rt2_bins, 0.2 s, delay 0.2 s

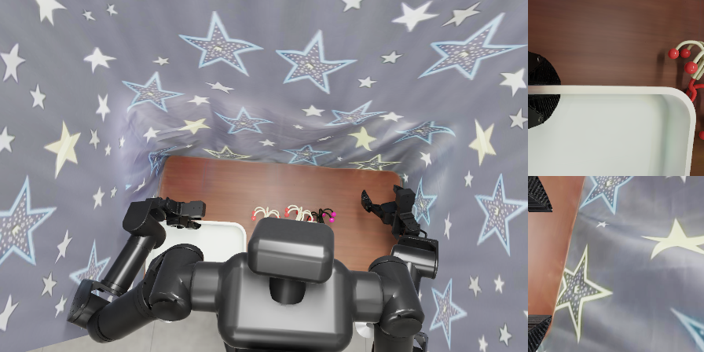R 372 -345 200, 79 19 -58, 23 -97 0, 105. L 220 307 108, -3 -34 -94, -100 -4 5, 7. Camera 3 49 1396, 31 1 -95, 6 -100 1

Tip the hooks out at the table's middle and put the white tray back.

0 128 128 128 128 128 128 0 127 128 110 127 131 129 255
